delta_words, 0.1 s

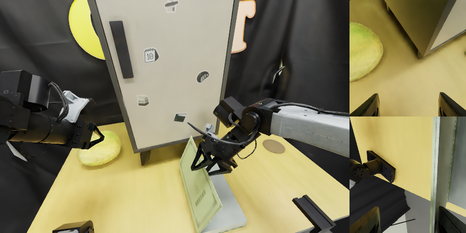R 61 375 268, -68 72 -13, 72 69 9, 55. L -265 278 325, 18 74 65, 96 0 -26, 56. Camera 581, -3 56 83, 100 5 0

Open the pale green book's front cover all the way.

R left 36 up 4 away 10 tipaway 2 cw 4 tipright 10 open 1 L right 0 tipaway 0 close 1
